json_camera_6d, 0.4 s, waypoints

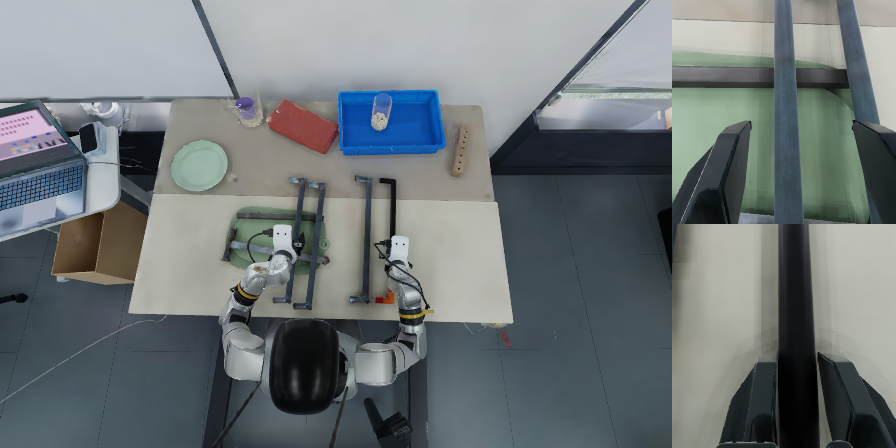R 181 80 1038, 4 -44 90, 100 8 -1, 19. L -126 27 970, 13 -56 82, 99 5 -12, 49. Camera 1030, 0 -30 -95
{"right": {"position": [0.181, 0.080, 1.038], "rotation": [0.065, -0.896, -0.439, 0.997, 0.076, -0.009], "gripper": 0.019}, "left": {"position": [-0.126, 0.027, 0.970], "rotation": [-0.027, -0.826, -0.562, 0.991, 0.051, -0.122], "gripper": 0.049}}

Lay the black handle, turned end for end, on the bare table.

{"right": {"position": [0.180, 0.079, 1.039], "rotation": [0.040, -0.892, -0.449, 0.999, 0.050, -0.011], "gripper": 0.000}, "left": {"position": [-0.127, 0.030, 0.974], "rotation": [-0.018, -0.829, -0.560, 0.993, 0.052, -0.108], "gripper": 0.050}}
